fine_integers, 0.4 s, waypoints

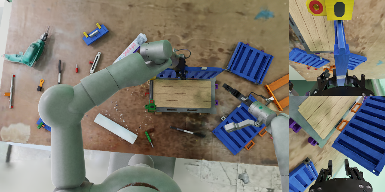R 471 -299 161, 54 60 -59, 12 65 75, 28. L 507 -95 231, 5 -49 -87, 99 13 -1, 16. Camera 265 32 1150, 12 2 -99, 16 -99 0
47131,-29937,16083,4643,24070,10569,2799,50657,-9473,23132,17860,20505,-4883,1594

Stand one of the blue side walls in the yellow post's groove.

47138,-29936,16071,4632,24078,10563,2678,50655,-9110,22469,17877,20504,-4841,0
